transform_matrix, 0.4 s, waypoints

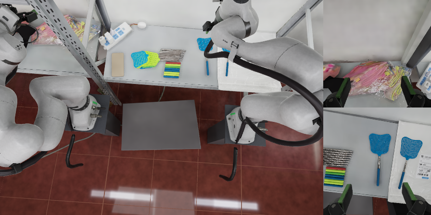R 388 -235 287, 22 2 -98, 18 -98 2, 90. L 352 684 387, 84 -1 -55, 0 -100 1, 91. Camera -275 4 1257, 23 1 -97, 8 -100 1
right matrix: 0.960 0.178 0.216 0.388 0.178 -0.984 0.021 -0.235 0.216 0.018 -0.976 0.287; gripper: 0.090
left matrix: 0.545 -0.003 0.838 0.352 0.005 -1.000 -0.007 0.684 0.838 0.007 -0.545 0.387; gripper: 0.091

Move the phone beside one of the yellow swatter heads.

right matrix: 0.953 0.214 0.217 0.381 0.210 -0.977 0.039 -0.068 0.220 0.009 -0.975 0.231
